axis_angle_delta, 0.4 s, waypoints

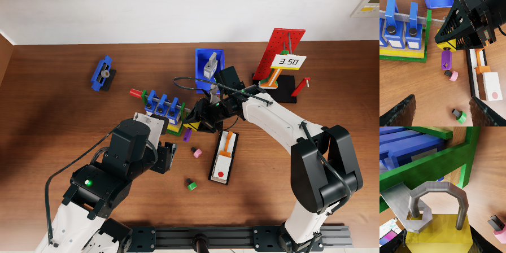R 342 35 106, -5 74 -67, -25 -66 -71, 44. L 239 106 208, 54 -39 -75, -36 -91 22, 53. Camera 56 36 790, 37 1 -93, -1 -100 -1

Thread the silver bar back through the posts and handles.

right position: -0.2 0.1 0.0; rotation: 0.95 -0.17 -0.28 0.1; gripper: 3.0
left position: 0.0 0.0 0.0; rotation: -0.11 -0.21 -0.97 0.1; gripper: 5.4
